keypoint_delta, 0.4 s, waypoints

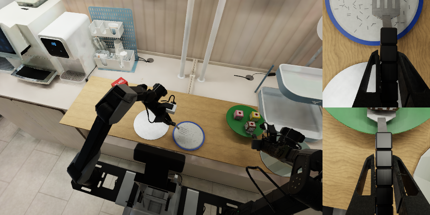R 459 761 343, 3 78 63, 100 1 -6, 16. L 42 759 445, 57 79 -21, -34 0 -94, 16. Camera 904, 0 82 58, 100 0 0

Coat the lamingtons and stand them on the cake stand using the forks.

R503466541512532449480532450 L500500500506500515495500485
